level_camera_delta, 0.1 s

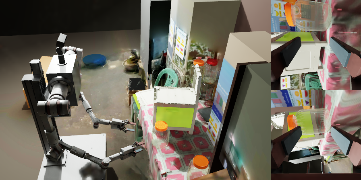R 52 1363 1242, 79 18 58, -18 98 -6, 64. L -8 1361 1444, 98 18 -7, -18 98 -5, 62. Base. Head 0 23. Camera 1467, 0 56 83, 100 0 0

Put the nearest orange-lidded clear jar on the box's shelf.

R500500500500500500499 L500500500500500500499 B510497500
